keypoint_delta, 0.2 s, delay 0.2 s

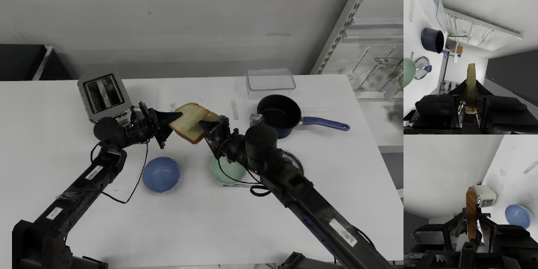R 4 534 331, -70 26 67, 18 97 -19, 33. L -64 559 383, 93 -11 34, -18 -96 19, 14. Camera 862, 0 86 51, 100 0 0

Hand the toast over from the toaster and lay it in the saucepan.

R500500500502509498498491502 L500500500501504499499496501
